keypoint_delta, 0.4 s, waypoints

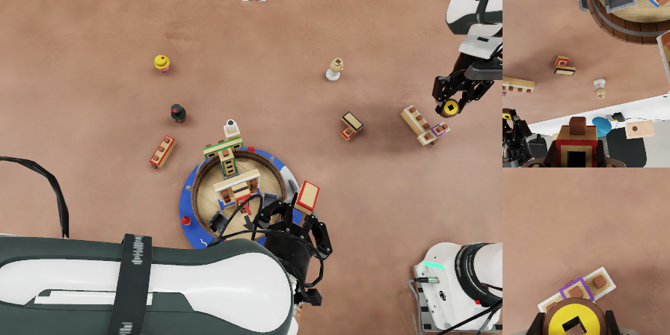R 549 724 419, 0 89 -45, -100 0 1, 52. L 93 536 112, 34 54 77, -89 -9 46, 31. Camera 849, 0 95 32, 100 0 0

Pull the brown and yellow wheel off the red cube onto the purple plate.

R501513494463464449542464447 L500500500527503486473497514
